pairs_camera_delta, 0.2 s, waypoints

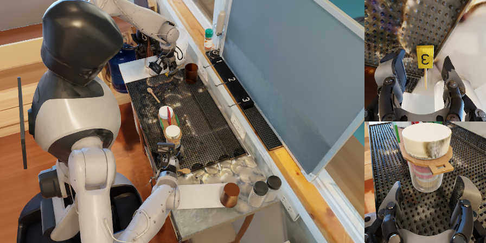R -42 110 1229, 8 -70 71, 100 6 -5, 76. L -71 -272 1548, 0 62 79, -69 -57 44, 53. Camera 1082, 0 -62 -78

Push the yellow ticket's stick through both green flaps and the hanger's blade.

R: position x=+0 y=+0 z=+0 grip=+1 | L: position x=+1 y=+4 z=+3 rotation rx=-0.2 ry=+0.1 rz=-0.2 grip=+1
